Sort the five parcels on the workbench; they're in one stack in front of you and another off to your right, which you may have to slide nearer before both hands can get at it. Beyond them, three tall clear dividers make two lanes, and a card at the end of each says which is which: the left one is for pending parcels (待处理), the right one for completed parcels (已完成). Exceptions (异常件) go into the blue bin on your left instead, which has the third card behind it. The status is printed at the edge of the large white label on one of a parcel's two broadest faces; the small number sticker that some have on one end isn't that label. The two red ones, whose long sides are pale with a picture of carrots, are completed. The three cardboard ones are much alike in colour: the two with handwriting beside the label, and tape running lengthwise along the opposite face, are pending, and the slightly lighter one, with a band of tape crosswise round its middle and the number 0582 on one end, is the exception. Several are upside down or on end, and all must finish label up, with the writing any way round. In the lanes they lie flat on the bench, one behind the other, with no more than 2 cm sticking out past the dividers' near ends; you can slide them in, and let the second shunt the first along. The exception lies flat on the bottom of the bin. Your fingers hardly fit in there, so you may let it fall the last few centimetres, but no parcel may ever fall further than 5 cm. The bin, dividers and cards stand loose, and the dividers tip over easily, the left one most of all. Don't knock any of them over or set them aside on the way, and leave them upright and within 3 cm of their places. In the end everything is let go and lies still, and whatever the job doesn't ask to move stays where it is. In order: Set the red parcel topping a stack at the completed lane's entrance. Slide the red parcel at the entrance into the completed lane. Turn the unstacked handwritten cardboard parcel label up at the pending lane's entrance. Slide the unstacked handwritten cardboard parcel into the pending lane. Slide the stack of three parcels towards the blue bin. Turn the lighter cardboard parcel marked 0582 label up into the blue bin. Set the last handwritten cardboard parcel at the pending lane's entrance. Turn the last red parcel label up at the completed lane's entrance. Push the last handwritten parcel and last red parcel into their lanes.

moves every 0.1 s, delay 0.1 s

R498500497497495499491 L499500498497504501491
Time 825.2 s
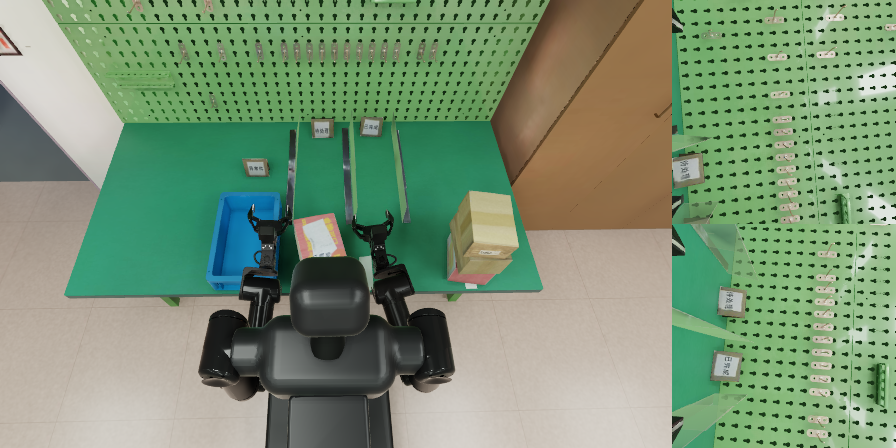C560 R536788432487498599599494512108e567784293 L449768428499482598600509502108e440786287

R496500494494491498491 L498499496495508502491
R496498491493488496481e539492500 L495499491494510504481e459497494
R494497490492485496486e546489503 L497501489492511504486e450494494
R493496489491484494479 L502503486492513505479
R491495488491484495486 L505503483493513505486
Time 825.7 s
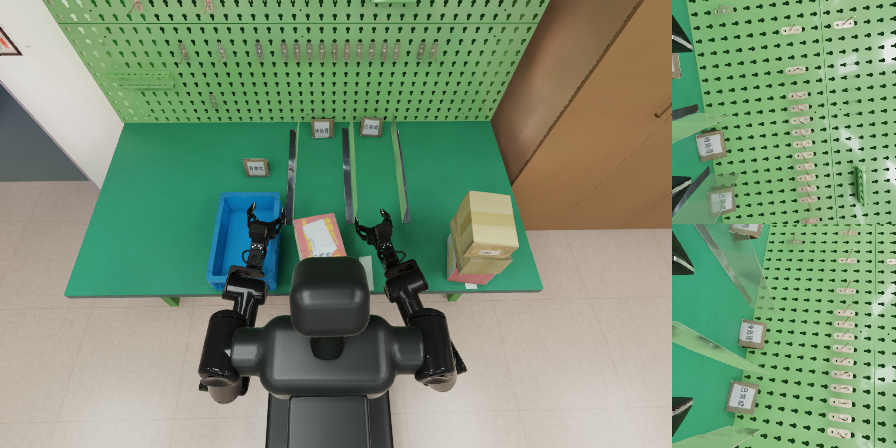C560 R533789428468512594594492533087e579782294 L449770425516494598598512485086e428784285

R492495487492484496479 L503507481492512505479e464489492
R493494487492485495485 L504507480492512504485e464487493
R492495487491485495479 L506508480492513505479
R491494487492485496486 L507509479491513505486
R492494486492485496479 L506509478491512505479
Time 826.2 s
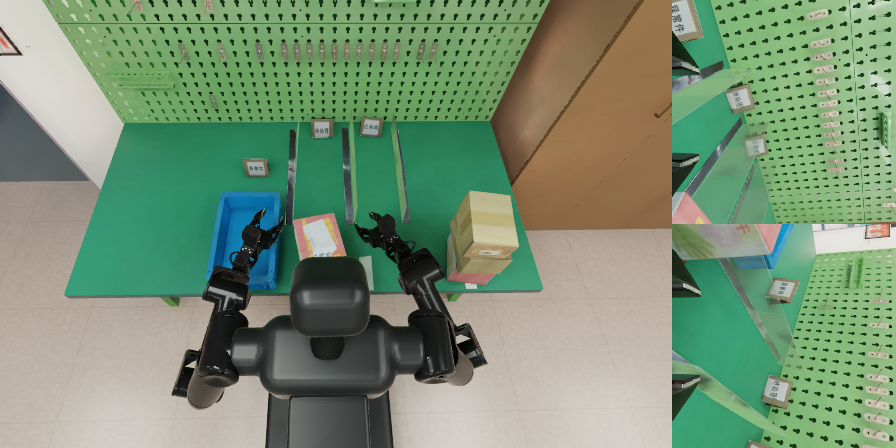C560 R528788420442532575578494563054e593775299 L453774414541513590589514457053e411778281

R491495485491484495485 L507509478492512504485
R491495486492484495479 L508510478492513504479
R490495487492485496486 L508510478492513504486
R490496486491485496479 L508509478492512504479
R491496487491484495485 L508509478492512505485
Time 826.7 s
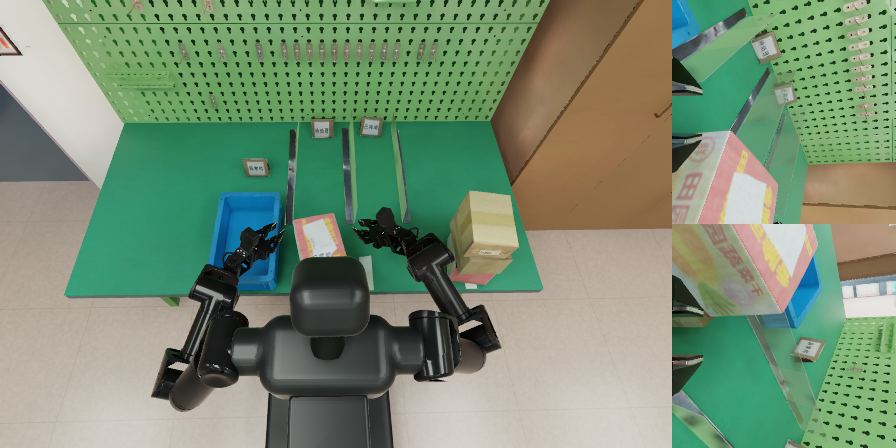C560 R523787411428547552559501581027e600768308 L458779404558527577577512438027e402773280

R492496488491484495482 L508509480492513505482
R493496490492486496489 L508508482492512504489
R496497495496492497495 L505504490495507502495
R496499495496492497496 L505503491496507502495
R495500493494490497500 L506505490495508503500
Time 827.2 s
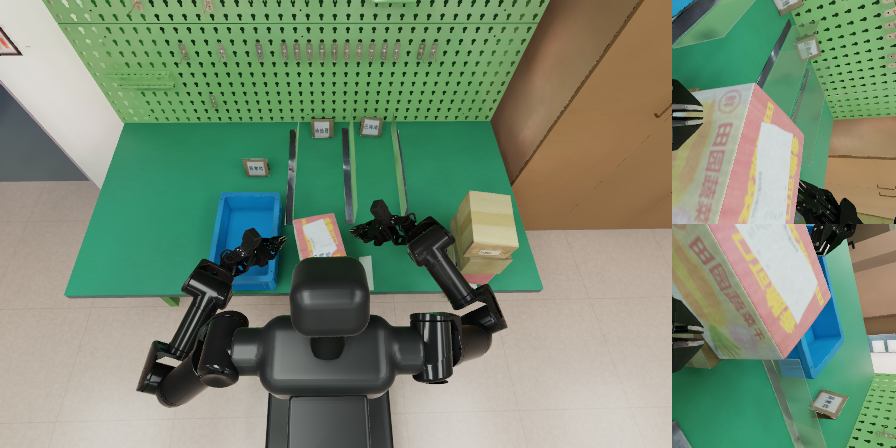C560 R519786405423557527538509592001e604761319 L462783395569540560563507423002e395768282

R497498496495491497500 L505504491495507503500
R499498498497495498500 L504502495497505501500
R499500498497496498500 L503502496498504501500
R498500497496494498500 L504503495497505502500
R498499497496494498500 L505503495496506502500
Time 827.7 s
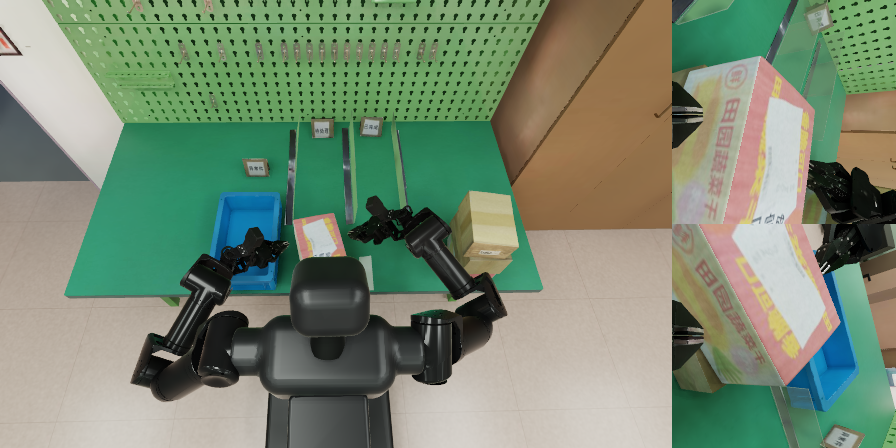C560 R518786402422562510525516595000e603757326 L464785391574547549554503416000e391765286

R497499498497494498500 L505502495496505501500
R497500497497494498500 L504503495497505501500
R498499499498497499500 L503502497498503501500
hold
hold
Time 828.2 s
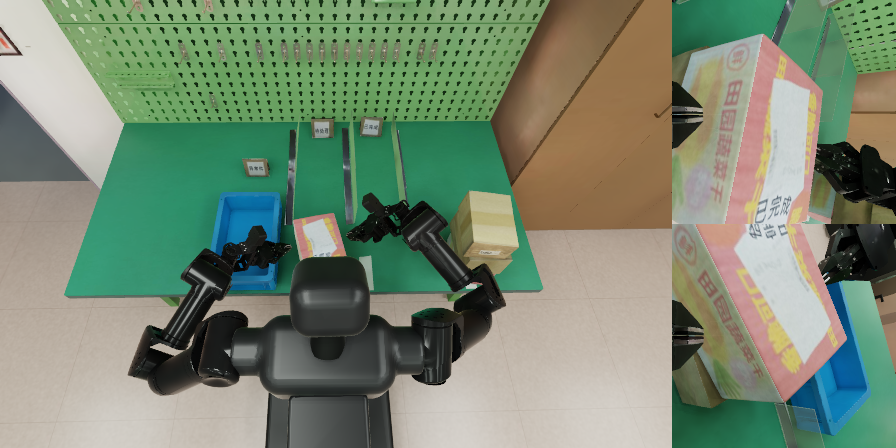C560 R517786401424565502519520596000e602755330 L466786389576550542549500413000e390764290

hold
hold
R488499499 L509499503
R479499497 L517499506
R482498497 L514498504
R488498497501499501500 L510497501
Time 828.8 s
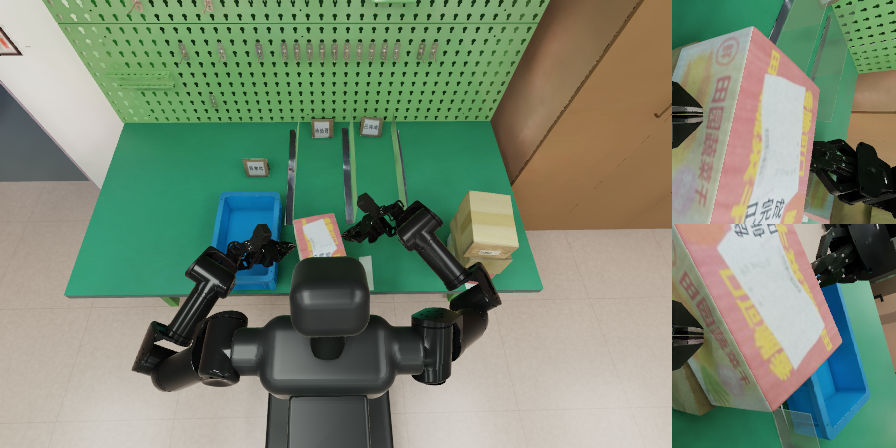C560 R512786400424565501519520596000e600756332 L470785391576550541548499412000e391765293

R487498496501498501500 L509498500501501500500
R489494495 L508494499
R490491494500498502500 L507491498
R490481494500497502500 L507482498
R490473494500497502500 L507473498
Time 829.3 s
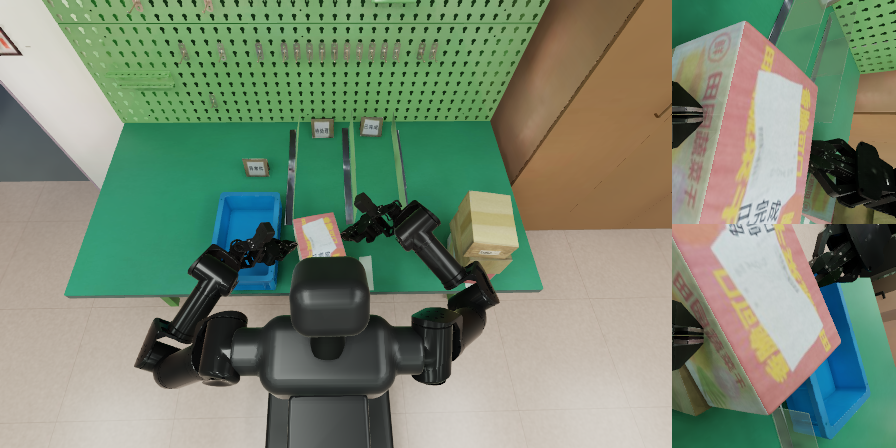C560 R511784400425566502521520596000e599755333 L471784391575552542549500413000e391766295

R490478495501497503500 L506478498502502498500
R490488495501497503500 L506488498502502498500
R490494494500497503500 L506495497
R490495494500497502500 L507495497
R490495493500497502500 L506495497
R490495493500497502500 L506495497
R490495493500497503500 L506495497
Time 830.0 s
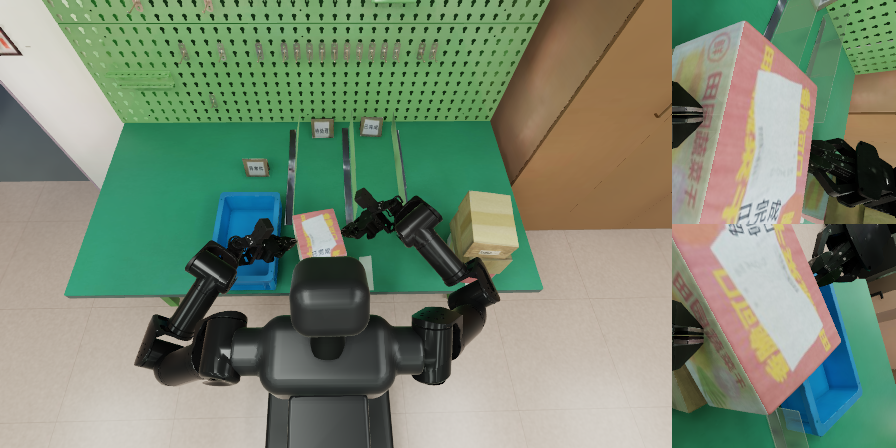C560 R511780401425566503521520596000e599754334 L471780392575551542549501413000e391765297

R490495494500497503500 L506495497
R490495494500497502500 L506495497
R490495493500497502500 L506495497
R490496493500497502500 L506495497
R490496493500497503500 L507495497
R490496493500497503500 L507495497
R490496494500497502500 L506496497
R490495494500497502500 L506496496
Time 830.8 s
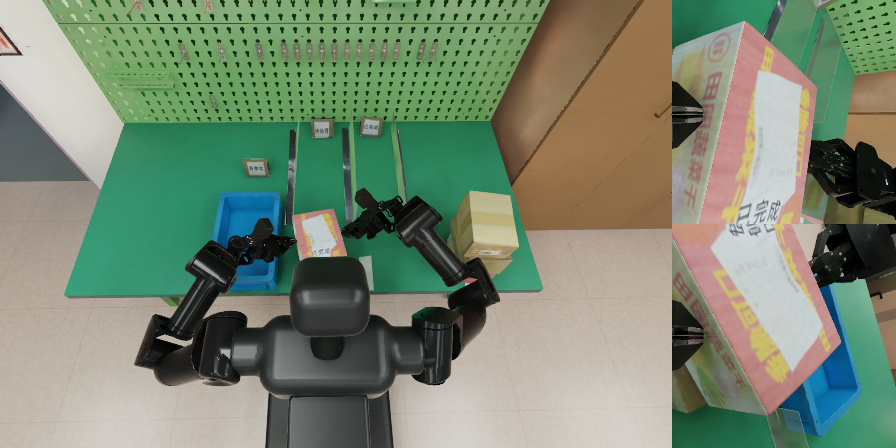C560 R511780401424565503521520596000e600754334 L471779392575551542549501413000e392765297

R490495494500497502500 L507496496
R490496493500497502500 L507496496
R490496493500497502500 L507496496
R500492494500499501500 L515491498
R509488495500501500500 L523487499500503499500
R519486497501503498500 L534485501500505499500
R524488497501504497500 L539486502500505500500
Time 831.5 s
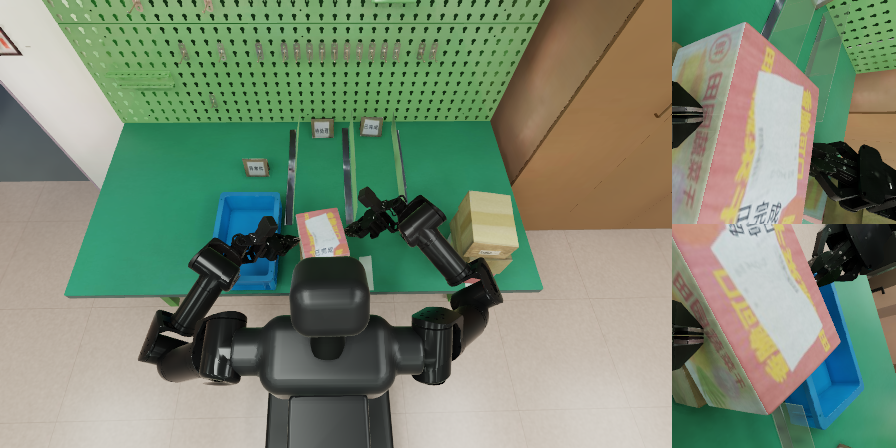C560 R517777401427568506525519595000e602752332 L476777393575552541548500412000e394767303

R527491498501504497500 L541489503500505500500
R527494498501504498500 L542491503500505500500
R526496498501503498500 L541493503500505500500
R526497498501503497500 L541494503500505500500
R525498498500503498500 L541496504500505500500
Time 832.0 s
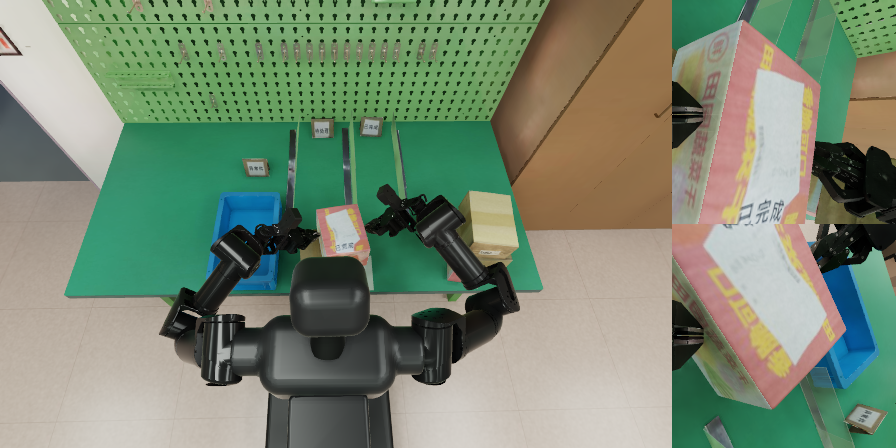C560 R535776403433573515537515592000e610748327 L493776397575555536543500410000e404769318

R525500499500503498500 L541498504500505500500
R525503500500503498500 L541501504500504500500
R525505500500503498500 L541502504500504500500
R523508501500503498500 L540505504499505499500
R522510502500503498500 L539507505500505500500
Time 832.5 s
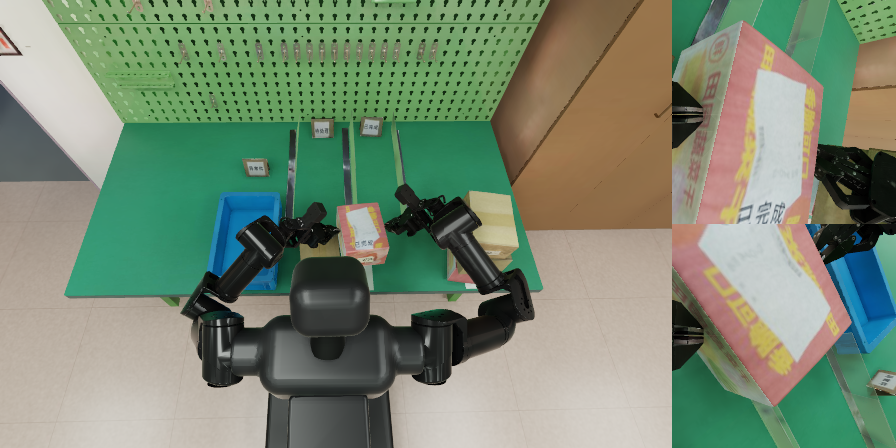C560 R552778406441578522547511588000e616744322 L510779402575558532540500408000e416769330

R521513503500503498500 L538509505500505500500
R520514504500503498500 L538509505500505499500
R518516505500503498500 L535511507500505499500
R516518506500503498500 L534513508500505500500
R513520508500504498500 L532515509500504500500
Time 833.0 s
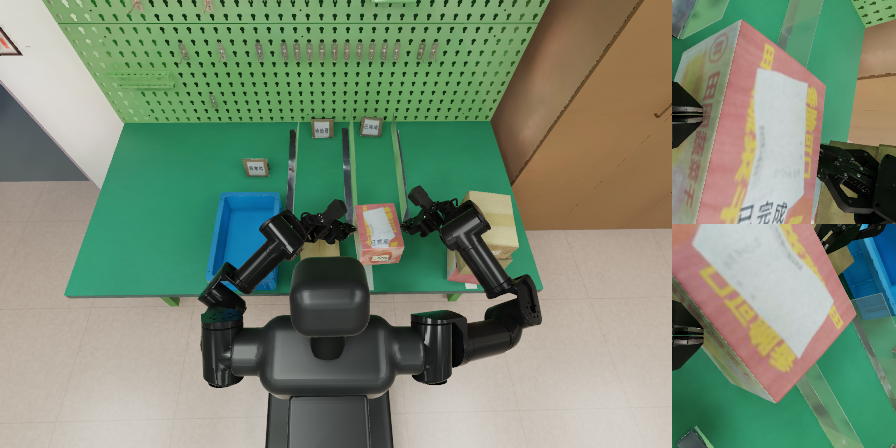C560 R565786410448581527555508583000e618743318 L522786407575560529536500407000e425767336

R511521509500504498500 L530516510500505500500
R506522512500504498500 L526517513499505500500e516487517
R502523514499504498500 L523517516499504501500e516485518
R495522516499504498500 L517517520500504501500
R491521518500504497500 L514517520501505500500
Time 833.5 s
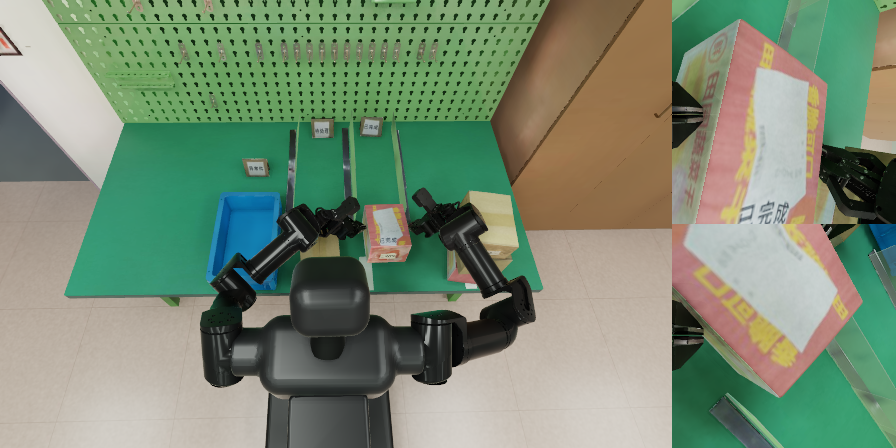C560 R574799418460585533566502575000e615746321 L531799417574563524531500405000e433762344

R486520519500502499500 L509517519500504500500
R484519517500501500500 L509514516500504499500
R485512513 L510507510501503498500
R485509510 L510504505501502498500e507491507
R485509509501498502500 L510503503500503498500e505491507
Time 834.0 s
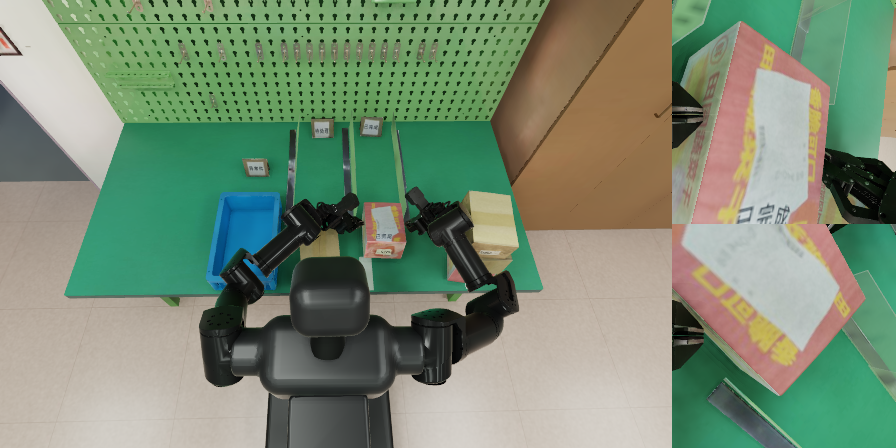C560 R573808425465587535570500571000e609750327 L530809426573565522529500404000e439759348

R484506505501497502500 L509499500501503498500
R488504501500498502500 L509498498
R492503501 L509499496500502498500
R492504501 L508501496
R493502500 L508499497
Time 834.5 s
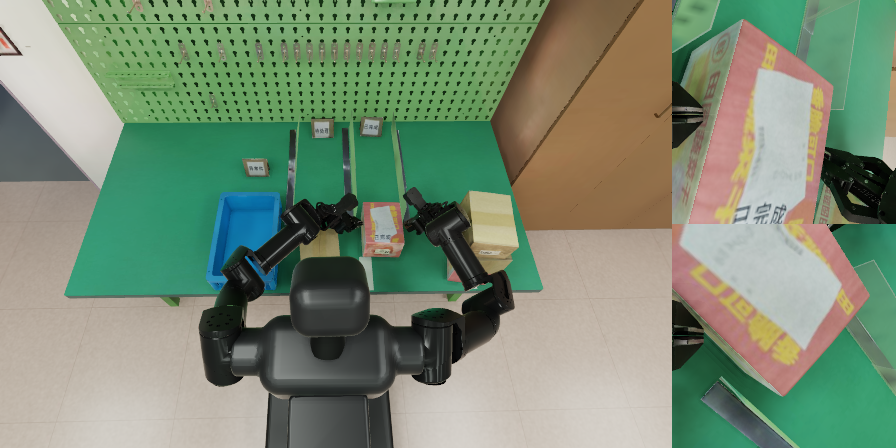C560 R573811427465587535570500571000e607751328 L530812428573565522528500404000e439757349

R495501499 L504498497e497495504
R498501499500499501500 L501499497500501499500e494495504
R500501499 L499500498
R503501499 L497500499
R503501499 L498500499
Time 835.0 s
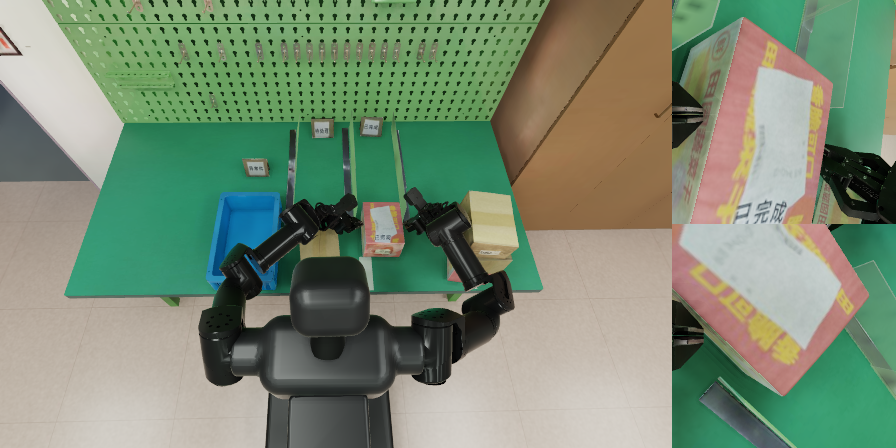C560 R573811427464587534569500572000e607751328 L529812427574564521527500404000e438756350

R502501499
hold
hold
R503492496502502500514 L497495497501499501500
R505483492503504500507 L492490496501498502500
R506474489505506501508 L485484494502498503500
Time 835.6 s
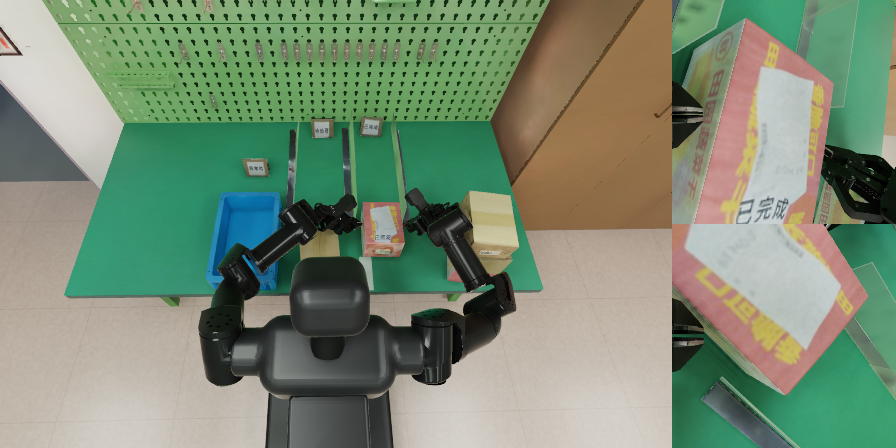C560 R573809425464586536571500571005e609751325 L528811426573565522528501404000e435756349

R505471486507507502500 L481480493502498503500
R503475482507508503510 L478478491503498503500
R502480481507508503508 L476478490503498503500
R499485481506508502511 L474481489503498503500
R496489481506508502508 L473482490503498503500
